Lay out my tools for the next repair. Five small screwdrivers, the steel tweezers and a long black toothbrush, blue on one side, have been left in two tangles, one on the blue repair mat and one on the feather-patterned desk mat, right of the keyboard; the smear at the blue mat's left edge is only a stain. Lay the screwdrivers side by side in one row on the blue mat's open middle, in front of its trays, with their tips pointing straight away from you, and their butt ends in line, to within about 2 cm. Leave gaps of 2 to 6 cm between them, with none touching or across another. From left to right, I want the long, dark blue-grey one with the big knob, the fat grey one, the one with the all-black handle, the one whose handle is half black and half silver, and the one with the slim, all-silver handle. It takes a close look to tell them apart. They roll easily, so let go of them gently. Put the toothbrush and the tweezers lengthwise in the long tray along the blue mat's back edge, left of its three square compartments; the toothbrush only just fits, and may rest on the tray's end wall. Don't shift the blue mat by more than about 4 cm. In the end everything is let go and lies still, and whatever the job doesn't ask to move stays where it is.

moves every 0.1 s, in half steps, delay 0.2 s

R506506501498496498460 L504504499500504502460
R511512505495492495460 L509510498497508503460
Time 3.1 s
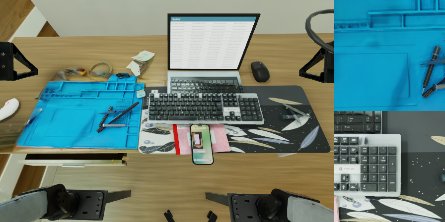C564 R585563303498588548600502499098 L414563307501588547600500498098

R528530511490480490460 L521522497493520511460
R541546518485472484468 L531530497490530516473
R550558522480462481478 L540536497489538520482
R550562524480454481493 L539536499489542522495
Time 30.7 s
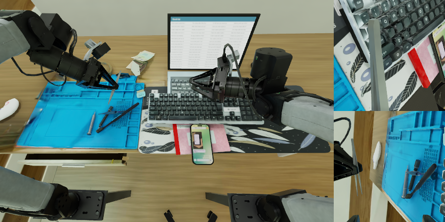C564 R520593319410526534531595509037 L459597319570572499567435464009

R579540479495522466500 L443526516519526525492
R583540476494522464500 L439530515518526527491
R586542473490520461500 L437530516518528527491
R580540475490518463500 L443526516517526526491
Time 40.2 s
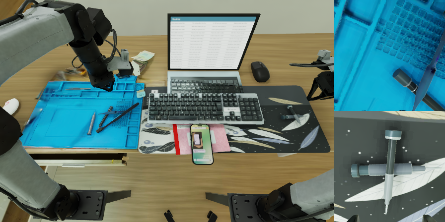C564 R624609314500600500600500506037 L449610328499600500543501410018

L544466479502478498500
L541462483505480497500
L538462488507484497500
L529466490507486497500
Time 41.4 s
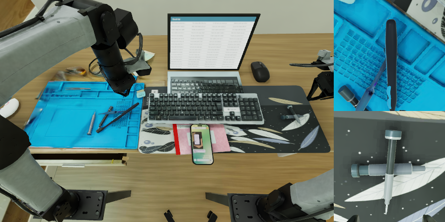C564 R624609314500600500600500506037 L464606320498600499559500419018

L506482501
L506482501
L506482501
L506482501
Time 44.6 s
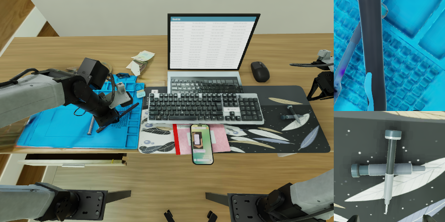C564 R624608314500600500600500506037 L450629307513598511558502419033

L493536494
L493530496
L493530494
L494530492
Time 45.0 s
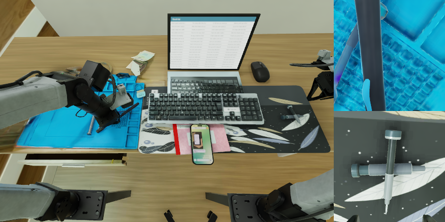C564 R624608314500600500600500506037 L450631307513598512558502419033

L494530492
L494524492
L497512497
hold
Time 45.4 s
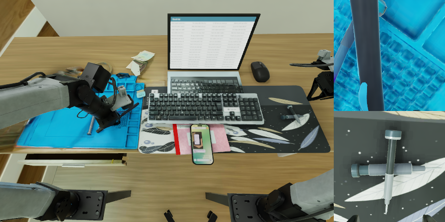C564 R624608314500600500600500506037 L450633307513599510558500419033

hold
hold
hold
hold
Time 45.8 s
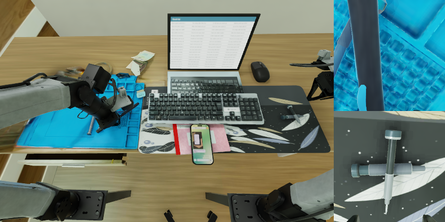C564 R624608314500600500600500506037 L449634307513599509558500418033

L498502498500498500467
L498500498500498500467
L500500498500498500487
L498500498500498500490
L500500498500500500490
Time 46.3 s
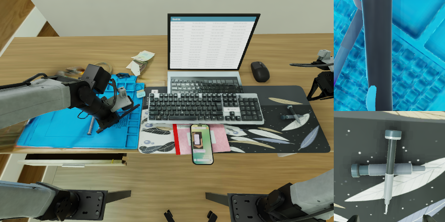C564 R624608314500600500600500506037 L449634307513599509558500418010

L498500498500500500490
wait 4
L500486498
L500474498
L485446513500506502490
L470418532501512504490
L454420559505520505490
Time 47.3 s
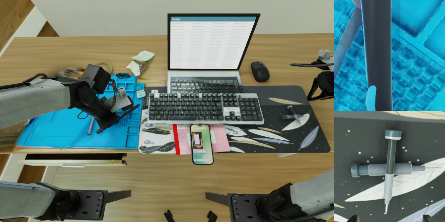C564 R624608314500600500600500506037 L449634306512599508558499418010

L445442570506528508490
L440474558500534510490
L438494554493538513490
L437494559495540513490
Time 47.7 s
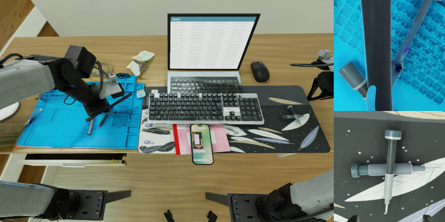C564 R624608314500600500600500506037 L441624315511599511554503416010

L438488566499542512490
L436486565499542512490
L434488563499542512490
L435490561497540514490
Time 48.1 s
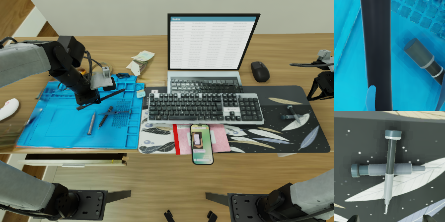C564 R624608314500600500600500506037 L432625325509599507540503409010

L433490561497540514490
L433490561495540513490
L433490559495540513490
L432494556493540513490
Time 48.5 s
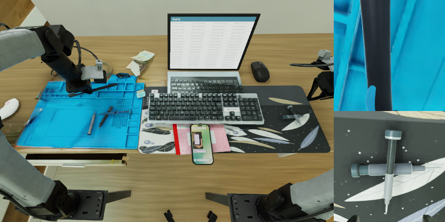C564 R624608314500600500600500506037 L421624336506600506525505403010

L435498551491538512490
L440500546489536512490
L457500525490528510490
L473514510490522508490
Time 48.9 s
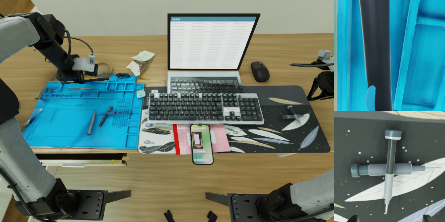C564 R624608314500600500600500506037 L411624348502600506510505401010

L484524500490518506490
L485530505493514505490
L484528509495510505490
L485522511499508504490
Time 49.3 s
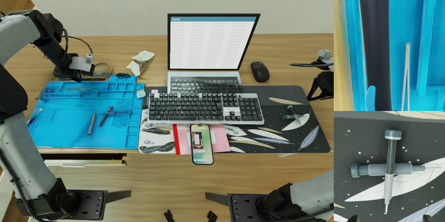C564 R624608314500600500600500506037 L407626350500600502500502400010

L489516514501506504490
L491516512501504504490
L494518509
L495522505
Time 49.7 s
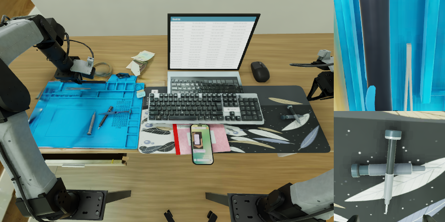C564 R624608314500600500600500506037 L406630351500600501498501400010

L495526503
L494526499
L494524499
L494518499
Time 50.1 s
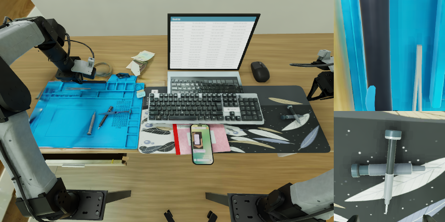C564 R624608314500600500600500506037 L406631352500600503497503400010

L494514499
L494512499
L495512497
L497512497
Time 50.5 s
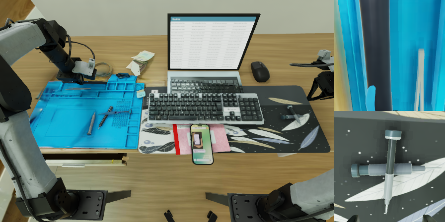C564 R624608314500600500600500506037 L406632352500600503497503400010

L497510497
L498504500
hold
hold
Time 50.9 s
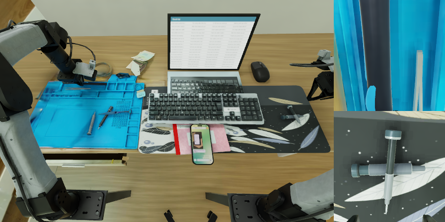C564 R624608314500600500600500506037 L405634351499600501497501400011

L498500500500502502514
L498500500500500502508
L500500500500500500506
hold
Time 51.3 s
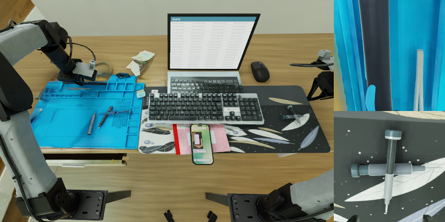C564 R624608314500600500600500506037 L405634352499600501496501400016

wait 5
L504488501
L504478501
L504452499
L507432497
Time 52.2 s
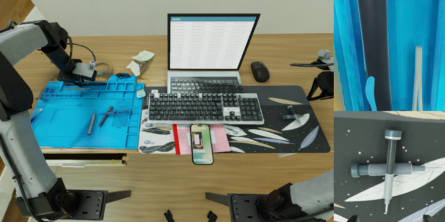C564 R624608314500600500600500506037 L405634351498600501496500400019

L529414474502486498500
L553404447500472498500
L567412429502462498500
L578420430504460499500
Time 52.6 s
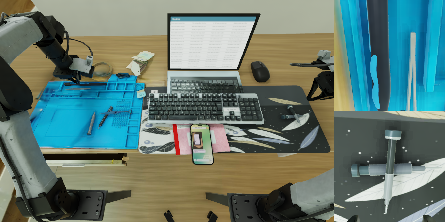C564 R624608314500600500600500506037 L405627350498600499499499400019

L570440436504460499500
L563456441504458499500
L561462440504456499500
L560458444507456497500
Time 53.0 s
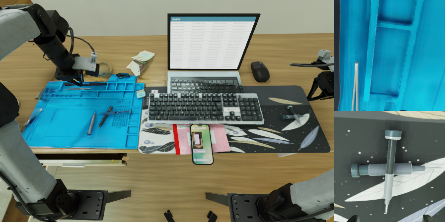C564 R624608314500600500600500506037 L416618339498600498515498401019

L562454446511456498500
L562454446511454498500
L562458446511456498500
L558460454511458498500
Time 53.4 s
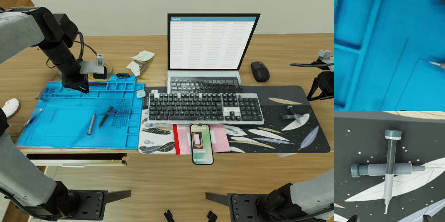C564 R624608314500600500600500506037 L426614329498600496533497406019

L549466458509462498500
L539470464507466497500
L530474468505472497500
L525476471505476497500
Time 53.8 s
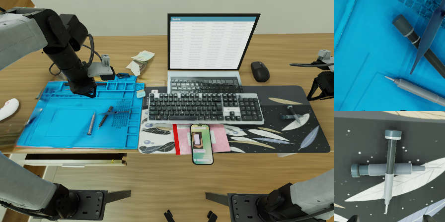C564 R624608314500600500600500506037 L434610322498600498549499413019

L522478474505482497500
L517480481507488497500
L514482483507490497500
L514482483507490497500
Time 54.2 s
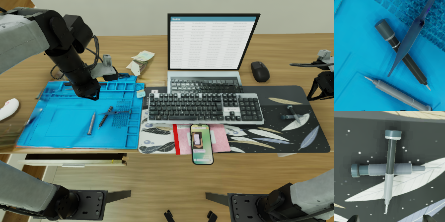C564 R624608314500600500600500506037 L438609318498600498557499418019

L517482481507490497500
L519480482507490497500
L516480483507490497500
L509482486505472497500
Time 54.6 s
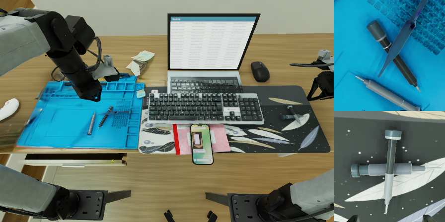C564 R624608314500600500600500506037 L440608316498600498560499420019

L507484489505452497500
L504486491505416497500
L504486493507386497500
L503486495507366497500
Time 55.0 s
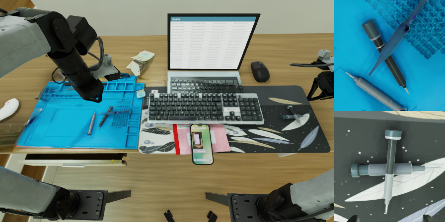C564 R624608314500600500600500506037 L441608315498600497571500430019

L503486495507356497500
L503486495507350497500
L503486495507348497500
L503486495507346497500
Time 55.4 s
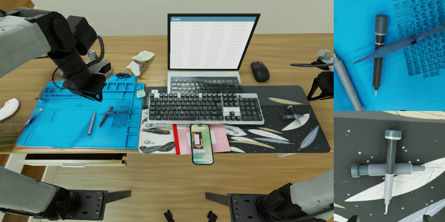C564 R624608314500600500600500506037 L441608315499600497599501483019

L501486494506344499500
L501486494506344499500
L501486496506344499500
L501486496506344499500
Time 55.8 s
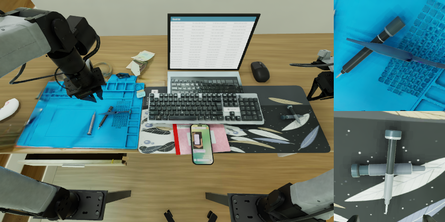C564 R624608314500600500600500506037 L442608315500600497585502553019

L499486496506346499500
L499486496506366501500
L499486496508388502500
L499486496508424502500
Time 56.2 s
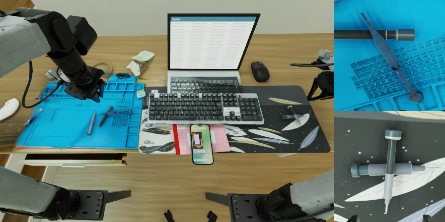C564 R624608314500600500600500506037 L443608315501600497528502596019

L499486496508456502500
L499486496508476502500
L499486496508488502500
L499486496508494502500
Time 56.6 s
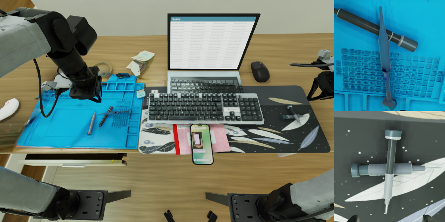C564 R624608314500600500600500506037 L443608315501600498491503600019

L499486496508496502500
L497488497506498501500
L496494499
L496500501
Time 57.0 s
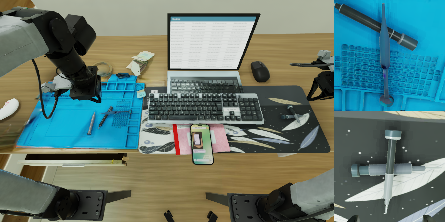C564 R624608314500600500600500506037 L443606314501600500487501599019

L496502501
hold
hold
hold
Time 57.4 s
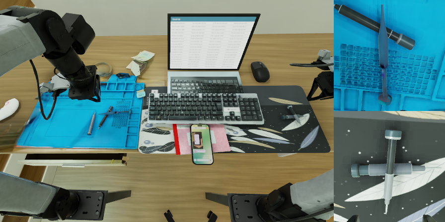C564 R624608314500600500600500506037 L443606314501600501487499599019

hold
R500510500496502499493 L504512501500502500514
R502518502492504500493 L508524500500502500514
R502538502482508500495 L516550500500502498508
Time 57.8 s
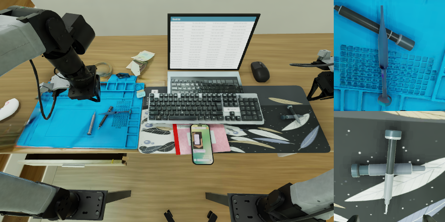C564 R624608314500600500600500506036 L443606314500600501487499599021

R505560505473512500500 L526568504
R505562505471510502500 L527560508
R501576504469510501500 L527564514505500495500
R500574502469510499500 L525570518503500495500
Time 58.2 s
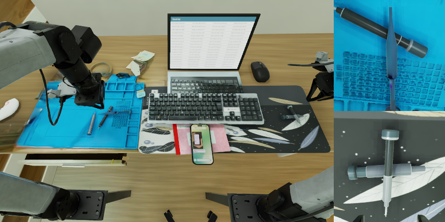C564 R624612314499600495600501502031 L444613312500600499488501599032

R502572502472510498500 L524576514
R500570500478508497500 L522570513
R500560498484506496500 L518556512
R502552498488504497500 L514544511
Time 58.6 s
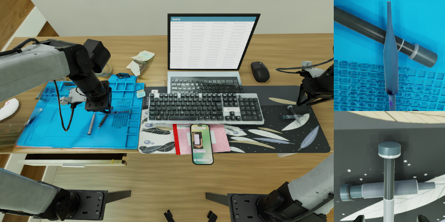C564 R624622315498598483600502497031 L446623313500600500489500599032

R500548500490502498500 L512534509
R498552500490500500500 L511532507
R498550498490500500500 L510532502
R498548498492500498500 L508532500
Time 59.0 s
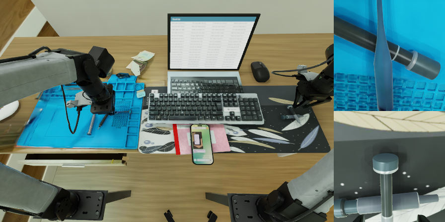C564 R625627315498598480600501495031 L447628314501600502489498599032

R498542498492498498500 L509528498
R497542497492498498500 L509526498
R498542500492498498500 L509528498
R496544499492498500500 L509530496
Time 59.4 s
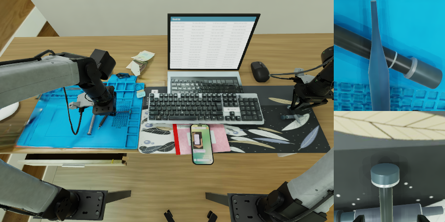C564 R625630315498598480600501494031 L447631315501600503489497599032

R496540499492498500500 L509526496
R497536497492498500500 L509518496
R495530497492498500500 L509514498
R495530495492498500500 L507514495
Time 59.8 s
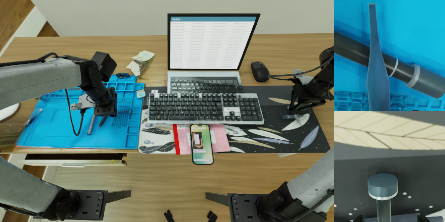C564 R625631315499598480600500494031 L447633315501600503489497599032

R495528495492498500500 L507512495
R495528495492498500500 L505506497
R495524495492500500500 L502502498
R497516497
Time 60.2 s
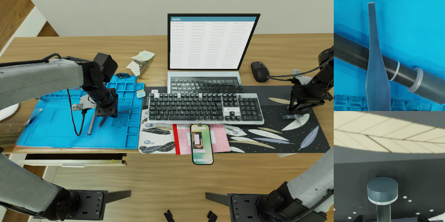C564 R625633315499598480600500495031 L448634315501600502489499599032

R500506498
hold
hold
hold
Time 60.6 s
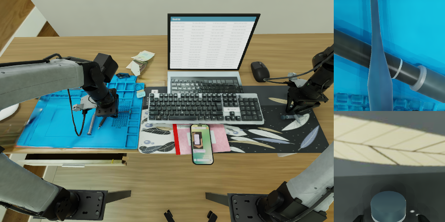C564 R624636315499597476600500495031 L448635314502600501489499599032

R500498500500500500469 L498500500500500500468
R500498500500500500469 L500500500500500500468
R500498500500500500489 L500500500500500500487
R500498500502500500493 L500500500500500500491
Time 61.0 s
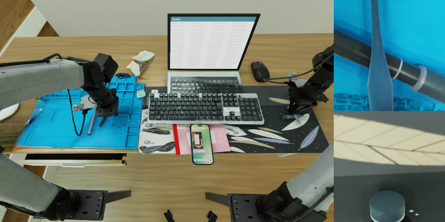C564 R624636315499597476600500495009 L448635314502600501489499599011

R500498500500500500493 L498500500500500500491
R500498500500500500493 L500500500500500500491
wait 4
R500482500 L498484500
R500466500 L498470500
R490426500506494501493 L482444498500512500491
R480392497510490502493 L467418499500524500491
R461382493519478504493 L452422503504538501491
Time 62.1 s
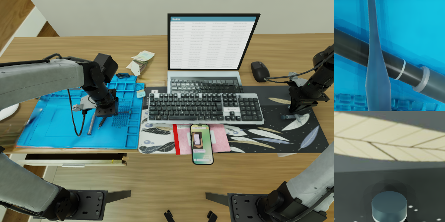C564 R625634315499597476600500495007 L448634314501600500489500599009

R443378497528468504493 L440436503504546501491
R447408498525470506493 L452460495502540500491
R437434496524466510493 L449472497500546502491
R433452497526462510493 L447474500502552500491
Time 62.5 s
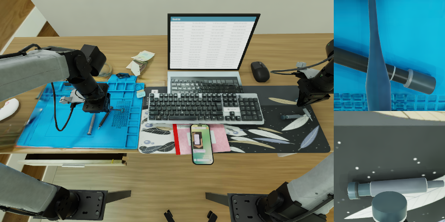C564 R621619314502599484600499503007 L441627314502600498503502600009

R425456495532456511493 L434474501504558501491
R422444509541452509493 L430476502504560499491
R422444517547450509493 L430476500504564499491
R422452519547450509493 L430476500504564501491
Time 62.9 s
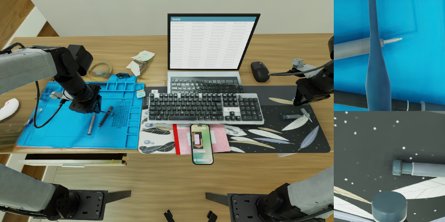C564 R611613311499600492598502520007 L432627313502600495524504597009

R418464518545450508493 L431476498504566501491
R417466520545450508493 L430478500504566501491
R415470520545450508493 L428478502504566501491
R415470522547450509493 L427478506506566501491
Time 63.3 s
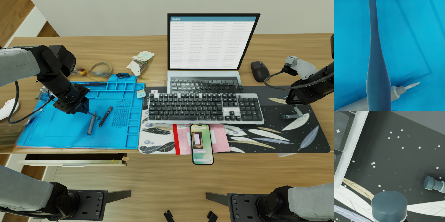C564 R599608310495599509591500541007 L422627312503600493549504587009

R413474521547450509493 L424478507505566503491
R411476521547450509493 L424480509503566503491
R411476523547450509493 L424484507502566502491
R411474523549450509493 L424488507500566502491
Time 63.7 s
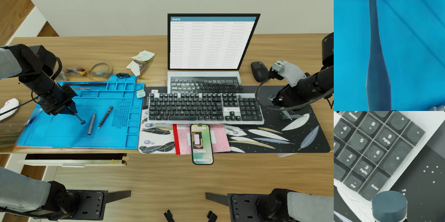C564 R586606309488597522579496561007 L411625311503600493571502570009

R411472523549450509493 L423488503500566502491
R409470520551450510493 L423488503500566502491
R409468520551450510493 L423486503500566502491
R409468520551450510493 L423488505500566502491
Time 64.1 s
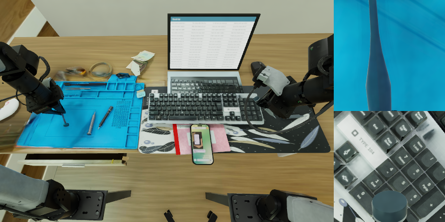C564 R573606309479592534564487576008 L400625311503600492588502548009

R409466520551450510493 L423492503500566502491
R407466520551450512493 L423496503500566500491
R408464518553450512493 L436518504500558500491
R408462518553450512493 L445538506500548502491
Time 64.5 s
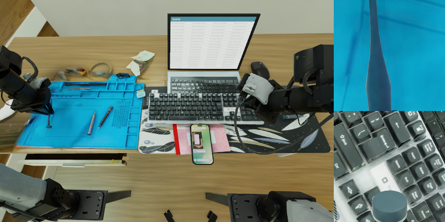C564 R560606308468585542546475585008 L388626311502600490598500522009

R432462519543464510493 L465530508502534502491
R438458519543466510493 L476524513503522503491
R441460517540468511493 L485518511505512503491
R438464510540468511493 L488520508503508503491
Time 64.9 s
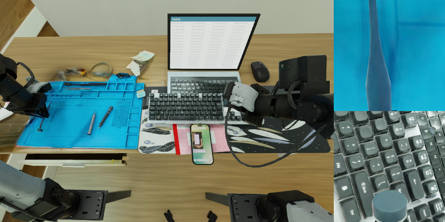C564 R549605308456577546529463588008 L382630310501599488600499502009

R450464511533474510493 L489516504503504503491
R458462513533478510493 L489512504
R462460514531478509493 L489510504
R461464510529478509493 L489508504
